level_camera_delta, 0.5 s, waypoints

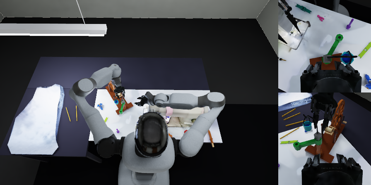R -30 1199 605, -61 71 35, 48 -2 88, 48. L -157 1215 637, 13 95 -29, -93 1 -37, 38. Camera 1427, 0 87 50, 100 0 0

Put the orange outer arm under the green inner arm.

R556439463509448491501 L441459516499468475505
